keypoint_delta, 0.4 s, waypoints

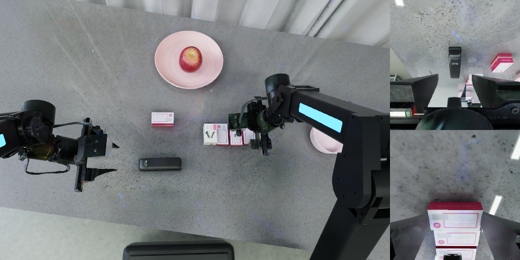R 211 697 238, -20 98 1, 1 1 -100, 65. L -170 613 136, 70 72 2, -2 0 100, 56. Camera 715, 6 94 33, 100 -6 0

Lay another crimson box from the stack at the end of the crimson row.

R500501499498501493498500502 L500500500500500505500500496
